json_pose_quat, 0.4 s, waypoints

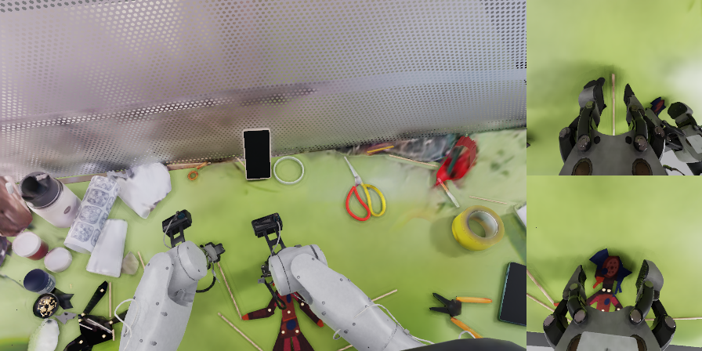R 432 -11 9, 31 5 -95, 20 -98 1, 93. L 476 157 25, 35 -21 -91, 26 -91 31, 31. Camera 193 71 1009, 44 -6 -90, -15 -99 0
{"right": {"position": [0.432, -0.011, 0.009], "rotation": [0.010, -0.983, -0.099, -0.157], "gripper": 0.093}, "left": {"position": [0.476, 0.157, 0.025], "rotation": [0.137, 0.965, 0.159, 0.160], "gripper": 0.031}}

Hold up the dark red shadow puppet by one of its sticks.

{"right": {"position": [0.431, -0.009, 0.002], "rotation": [0.012, -0.983, -0.100, -0.155]}, "left": {"position": [0.475, 0.156, 0.016], "rotation": [0.137, 0.965, 0.158, 0.157], "gripper": 0.030}}
